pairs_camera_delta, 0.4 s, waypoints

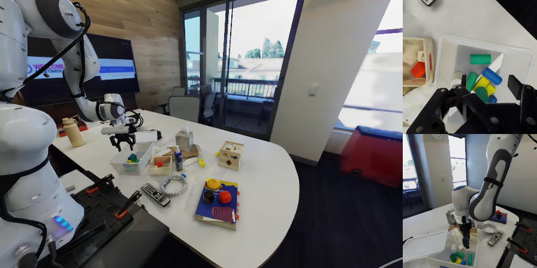R -480 102 886, 3 94 35, -99 7 -11, 68. Camera 643, -1 -90 -43

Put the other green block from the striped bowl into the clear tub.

position x=-2 y=+1 z=-7 rotation rx=-1.0 ry=+0.2 rz=+0.7 grip=+1
